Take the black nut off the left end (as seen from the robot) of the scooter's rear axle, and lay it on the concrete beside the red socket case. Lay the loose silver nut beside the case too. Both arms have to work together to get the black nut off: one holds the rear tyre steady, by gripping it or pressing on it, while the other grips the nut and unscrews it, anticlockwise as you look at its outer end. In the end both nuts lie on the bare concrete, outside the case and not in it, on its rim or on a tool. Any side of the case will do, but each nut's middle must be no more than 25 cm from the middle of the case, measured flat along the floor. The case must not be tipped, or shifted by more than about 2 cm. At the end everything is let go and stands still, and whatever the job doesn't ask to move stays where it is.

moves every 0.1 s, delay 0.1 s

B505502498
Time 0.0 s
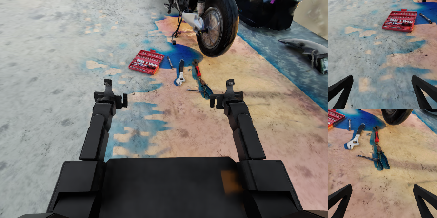C559 R573631353509556582599484501099e579605236 L432629352488553584599516504099e429604235

L503503499 B509503495
L503503499 B514505492
L503502499 B518506491
L503502499 B519507491
L502502499 B520507490
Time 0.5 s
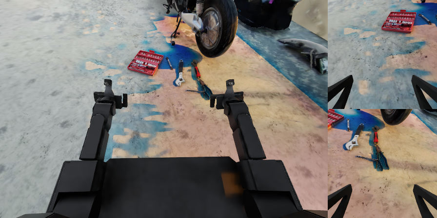C559 R573631354509556582599484501099e579605237 L432629353488553584599516504099e429604235

L501501499 B520507491
B520507490
B520507490
B519507490
B519507490
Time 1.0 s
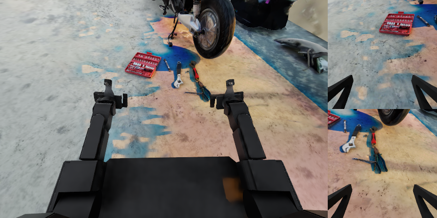C561 R577635352509556582599484501099e584609235 L437633352488553584599516504099e434609234

B519507491
B519507491
B520507491
B520507490
B520507490
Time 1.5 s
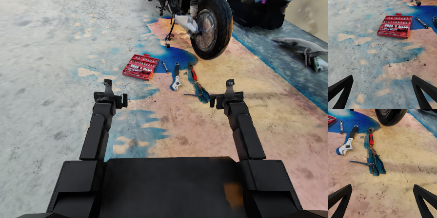C560 R575633349510556582599484500099e581607232 L435631349489553584599516503099e431607232

B520507490
B519507490
B519507491
B519507491
B519507490
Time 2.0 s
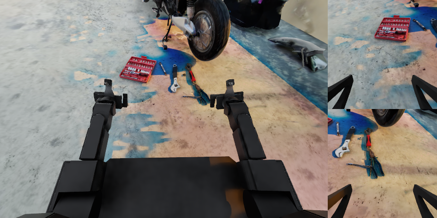C560 R579632349509556582599484500099e584606232 L438630349489553584599516503099e434606232

B519507490
B519507490
B519507490
B520507491
B520507491
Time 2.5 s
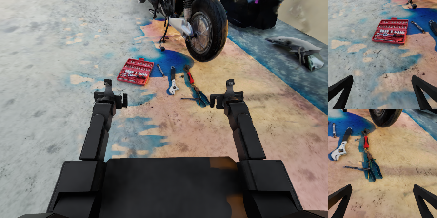C559 R576632351510556582599484499099e580605234 L435630352489553584599516502099e430605235

B520507491
B520507491
B519507490
B519507490
B519507490
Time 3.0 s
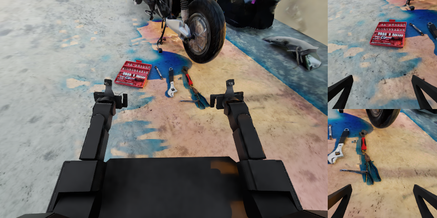C560 R574633351510556582599484499099e578606234 L433631352489553584599516502099e428606235

B519507490
B519507490
B519507491
B519507491
B520507490
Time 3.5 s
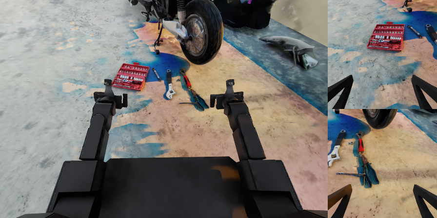C560 R577634350510556582599484500099e582608233 L437633351489553584599516503099e432608233

B520507490
B520507490
B519507490
B519507491
B519507491
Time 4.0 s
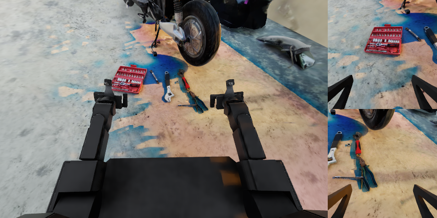C559 R576631352509556582599484501099e583605235 L436629351488553584599516504099e433604233

B519507491
B519507490
B519507490
B519507490
B519507490
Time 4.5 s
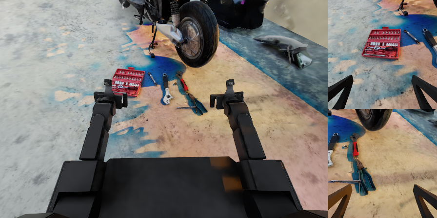C560 R575634348509556582599484500099e581607231 L435632348488553584599516503099e431607231

B520507491
B520507491
B520507491
B520507490
B519508490
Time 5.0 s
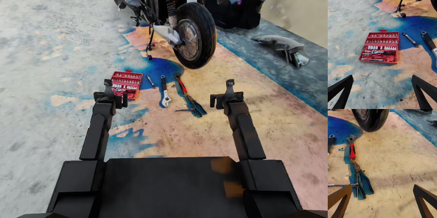C560 R573631350510556582599484499099e577605233 L433630353490553584599516502099e427605235

B519508490
B519508490
B519507490
B519507491
B519507491
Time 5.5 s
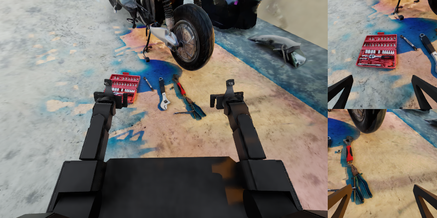C560 R577634348509556582599484500099e583608231 L437632348489553584599516503099e433608230

B519507491
B519507490
B519507490
B519507490
B519507490
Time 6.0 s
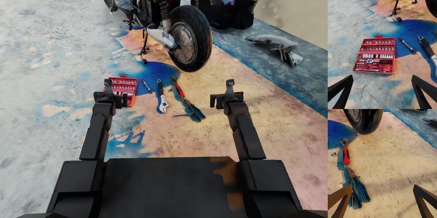C560 R575639349509556582599484500099e580612232 L434637349489553584599516503099e430612231

B519507491
B519507491
B519507490
B520508490
B520508490
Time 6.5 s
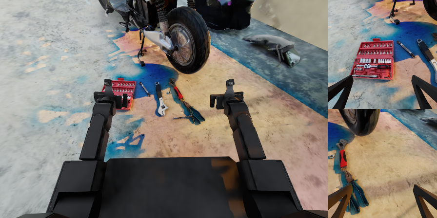C560 R577634349510556582599484499099e581607232 L436632350489553584599516502099e431607233

B520508491
B519507491
B519507491
B519507490
B519507490
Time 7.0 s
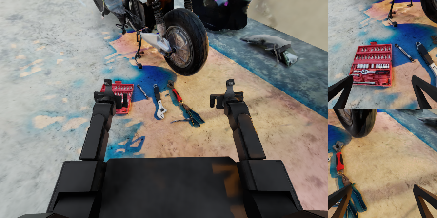C560 R577629348510556582599484499099e581602231 L437627350490553584599516502099e431602232

B519507490
B519507490
B519507490
B519507491
B519507491
